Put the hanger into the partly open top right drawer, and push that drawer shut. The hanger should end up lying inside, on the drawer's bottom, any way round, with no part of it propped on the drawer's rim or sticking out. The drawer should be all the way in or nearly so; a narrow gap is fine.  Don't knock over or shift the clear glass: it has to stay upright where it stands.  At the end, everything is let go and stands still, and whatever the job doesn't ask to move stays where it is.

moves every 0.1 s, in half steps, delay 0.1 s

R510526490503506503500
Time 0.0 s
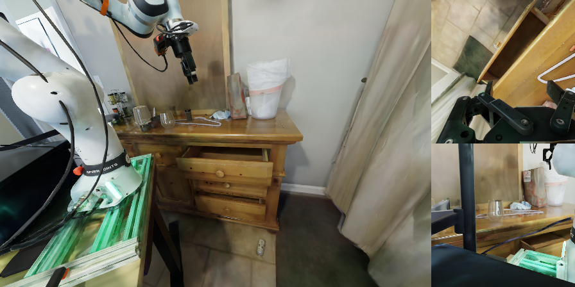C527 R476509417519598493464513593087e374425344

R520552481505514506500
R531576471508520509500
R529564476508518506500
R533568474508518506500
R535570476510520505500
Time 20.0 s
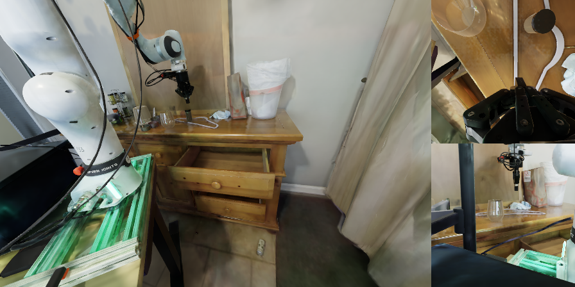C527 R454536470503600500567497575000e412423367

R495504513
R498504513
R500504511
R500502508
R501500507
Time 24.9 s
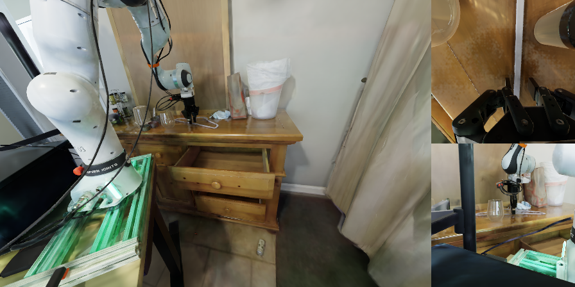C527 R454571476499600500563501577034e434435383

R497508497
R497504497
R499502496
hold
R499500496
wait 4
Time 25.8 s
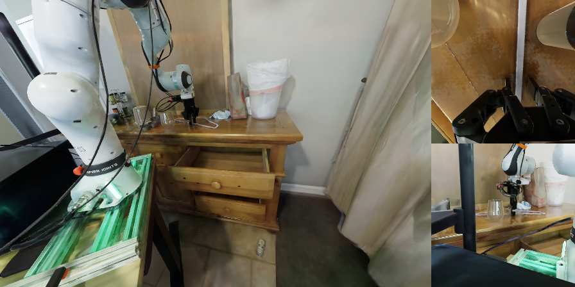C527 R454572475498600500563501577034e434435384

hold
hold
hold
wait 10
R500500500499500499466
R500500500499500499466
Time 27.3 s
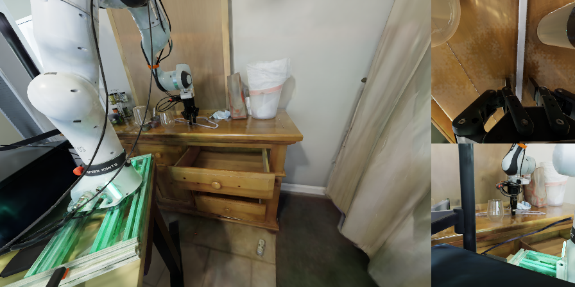C527 R454572475499600500563501577032e434435383

R500500500499500499470
R500500500500500500479
R501500501500500500489
R501500501500500500490
R501500501500500500490
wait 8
R497494497500498500490
R493490496500496500490
R492478494500494500490
R489468494499492501490
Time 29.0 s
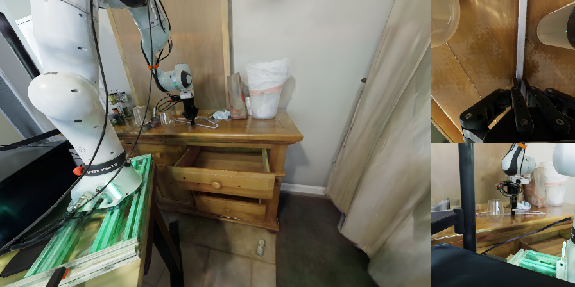C527 R454572475500600500563500577010e433435383

R488458493499492501490
R486452491497494503490
R485462490498496504490
R486474488498496504490
R486486488500496506490
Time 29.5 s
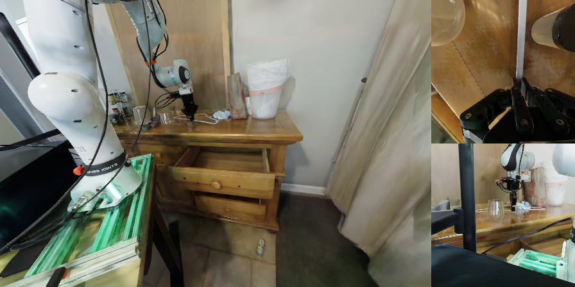C527 R454566476502600501562498578010e431433381

R486496488498496507490
R486498488498496507490
R486498488498496507490
R489496491500496506490
R493496493
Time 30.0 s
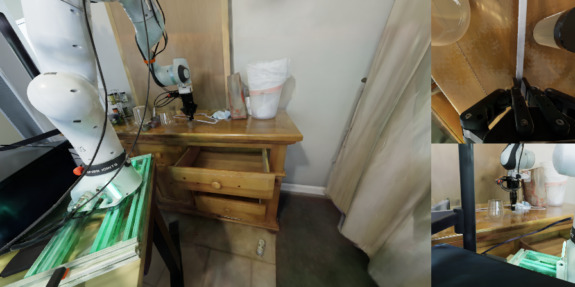C527 R453565475500600500561500579010e430432380

R497496497
hold
hold
hold
hold
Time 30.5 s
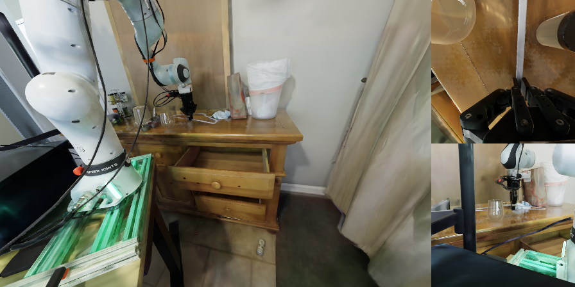C527 R453564474499600500560500580010e429431379

hold
R499484499
R496466496
R497436497
R500410497
R501392499
R503384500
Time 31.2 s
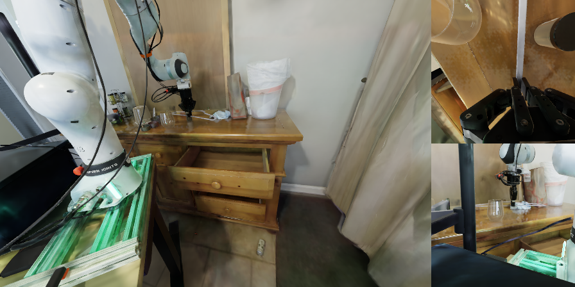C527 R452556474498600500561501579010e425429376

R504384499
R506386497
R513406479499498499490
R520424460499496499490
R529454437499494501490
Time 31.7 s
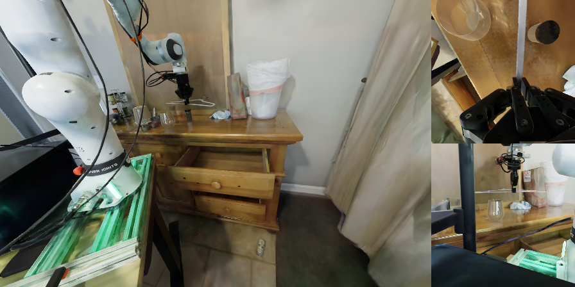C527 R452537472499600500560501580010e414424369

R534478419499492501490
R537496408499492501490
R537504402499492499490
R536504401499492499490
R536502401500492497490
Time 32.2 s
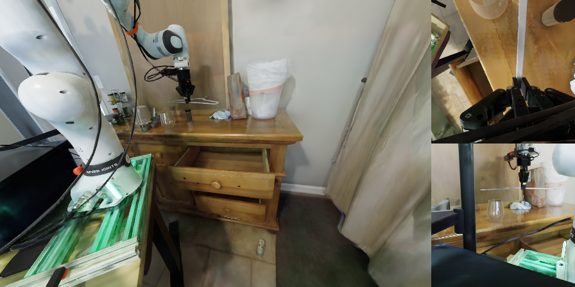C527 R457534457497600497556504583010e406421362

R526498429502494496490
R526496429502492496490
R528496427503492497490
R534498416501492499490
R530498436503494497490
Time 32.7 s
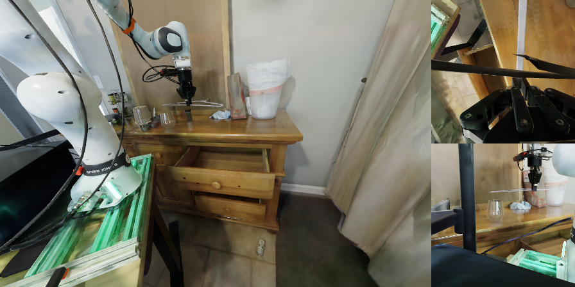C527 R461535442497600496552505585010e398420356

R531498433503494497490
R529500429501492499490
R534500419501490499490
R529498437501492499490
R529498434501494499490
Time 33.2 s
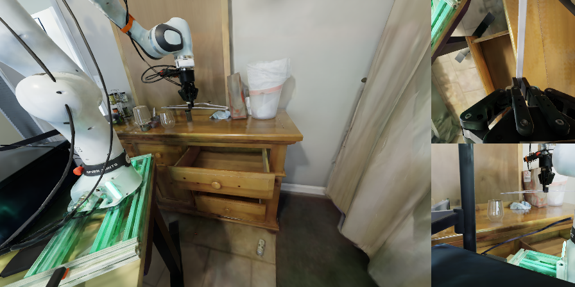C527 R466536428496600495548506587010e393421352

R528498430501492499490
R533500418501492499490
R528498436501492499490
R529498432500492497490
R531498427500492497490
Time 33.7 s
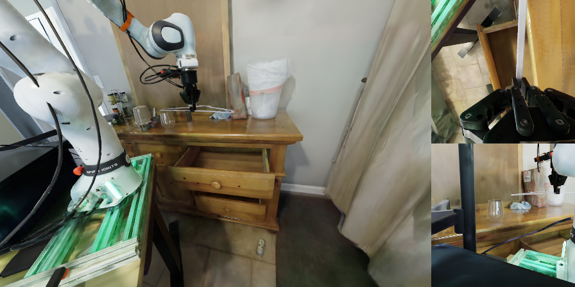C527 R470537415495600495544507589010e389421348

R537498414499490496490
R532498429499492496490
R535498426497492497490
R537498422496490496490
R540498411496488496490
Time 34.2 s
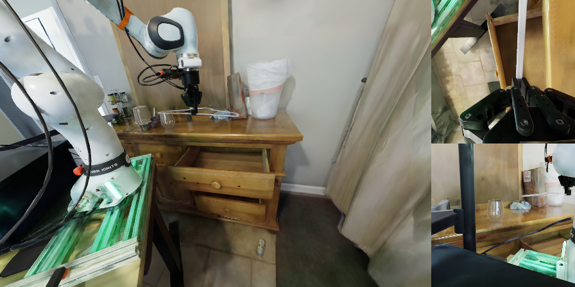C527 R474538402495600495541507591010e385422346

R534498428497490497490
R534500425497490497490
R537500422496490496490
R541502409496490496490
R543514405496490496490
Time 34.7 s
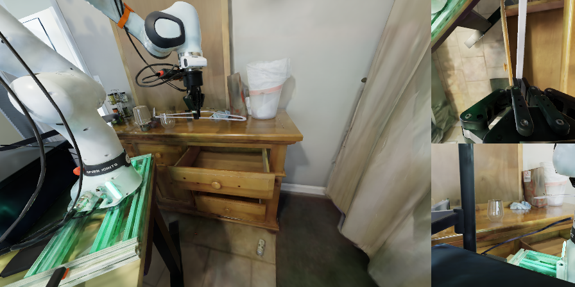C527 R478538388495600493536508593010e383422345

R544524404497490497490
R543530414496490496490
R541546424497490494490
R541560432496490496490
R539568439497490497490
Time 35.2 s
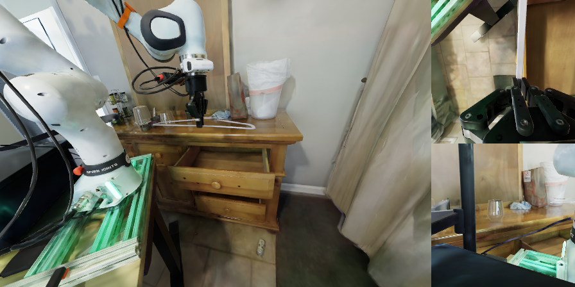C527 R482543372495600492532509594010e384422344

R534556454497492497490
R534552463497494497490
R534546469497494497490
R534542471497494497490
R532540473497496497490
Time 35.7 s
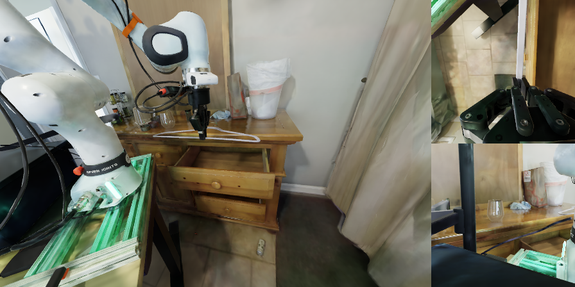C527 R484552365495600491529510595010e390421346

R531536474
R529530478
R528528480497496497490
R528526480497494497490
R528526480497494497490
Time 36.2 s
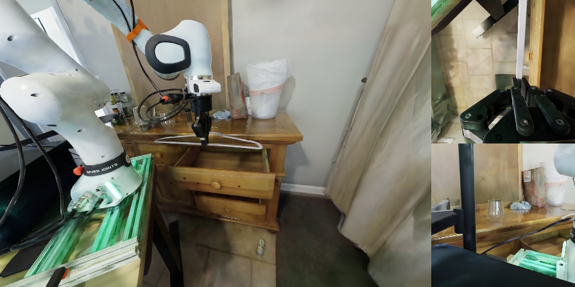C527 R485556362495599491529510595010e395420347

R526524481
R525520485
R524514488
R523510489
R523508489
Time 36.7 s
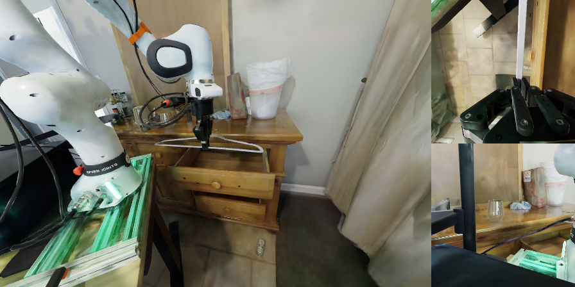C527 R486559360495599491528510596010e398420347

R524508491
R524508491
R519508494
R514506498
R511502500
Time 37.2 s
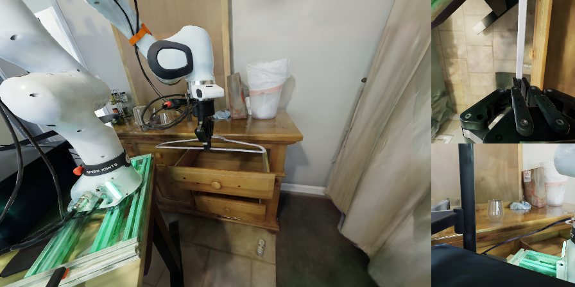C527 R487560359497599490526511596010e399420347

R508498503
R504498504
hold
R497498503
R496498501
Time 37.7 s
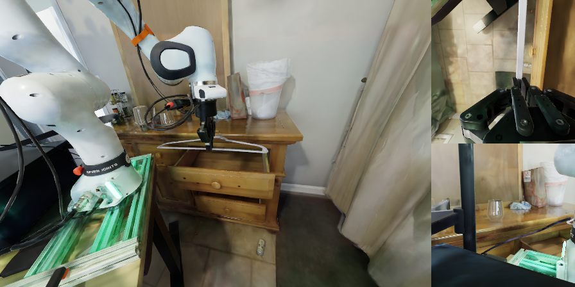C527 R489560359497599490526511596010e401420347

R496498501
R496498501
R496498501
R496498501
R496498501
R496498501
R497498500
R496498498
R496498498
R496498498
R496498498
R496528501490500504490
R494558505480500505490
R495574510476500506490
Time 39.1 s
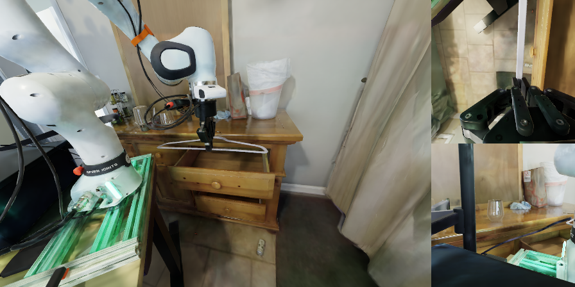C527 R488561359497599488527513596010e403420348

R499594523476498506490
R512604530479498506490
R522598532483500505490
R527600543489500505490
R531602553493502507490
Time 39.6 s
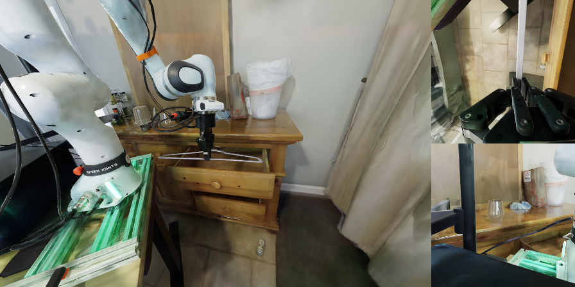C527 R486573361494595471525530592010e418422352

R531594556497500506490
R532588572
R533584585
R527570579
R528564589507500502490
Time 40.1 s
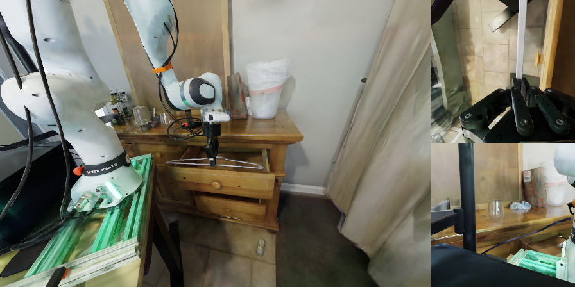C527 R490585369492594467525534591010e435428357

R529562593511500500490
R526552580511500500490
R523558583516500499490
R522564588521500496490
R517558574520500498490
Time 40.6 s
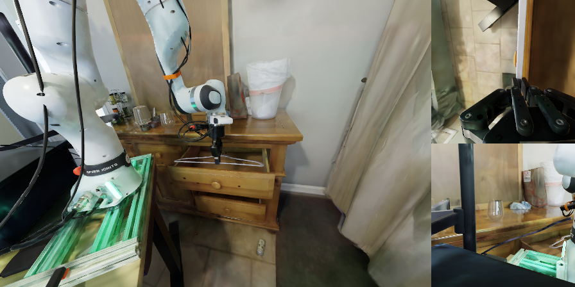C527 R494592381494595470526530592010e445433362

R515570571524500497490
R515580571530500497490
R515596568534500495490
R515610560536500494490
R511592541527500497490
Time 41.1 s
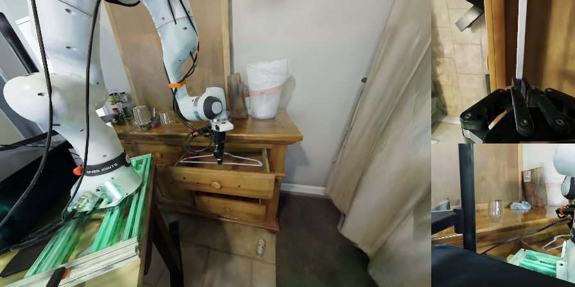C527 R497601392498599485526515595010e453439364

R510596537523500498490
R510598540520500498490
R510578537514500498490
R506582533510500499490
R505578528508500500490
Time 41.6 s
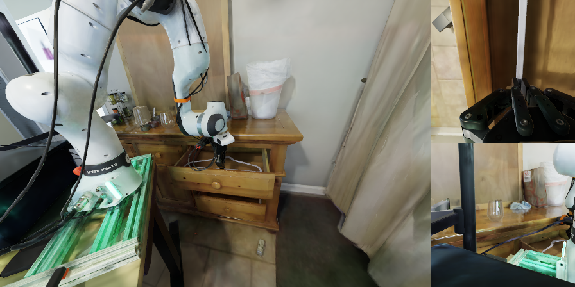C527 R498615396500600495526504596010e462450368

R505576526508500500490
R504562521507500499490
R502558517507502499490
R501552516
R501548516
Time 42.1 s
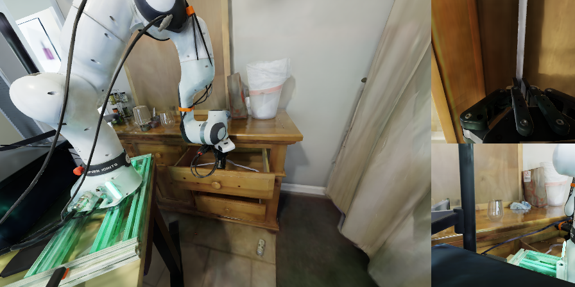C527 R499624398500600497526503596010e467458373

R500544514
R500542514
R498542513
R498542513
R498540513
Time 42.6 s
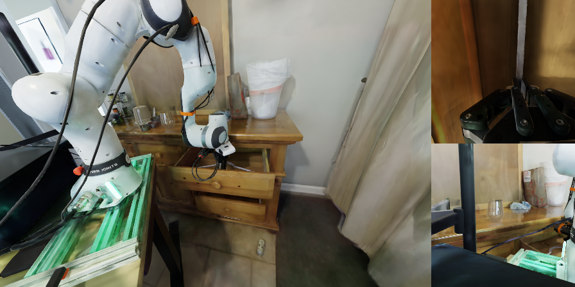C527 R499628399500600497526503596010e468462375

R498532513
R497526511
R497522511
R495520510
R495518510
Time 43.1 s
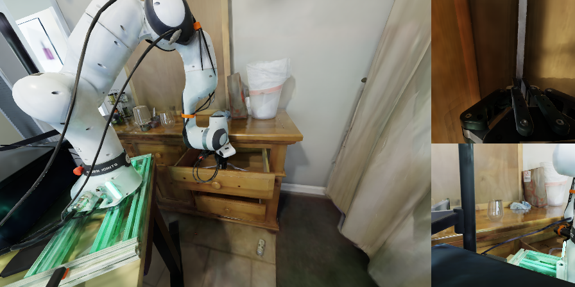C527 R499630399501600497526502596010e469464376

R496518507
R497514506
R500508503
hold
hold
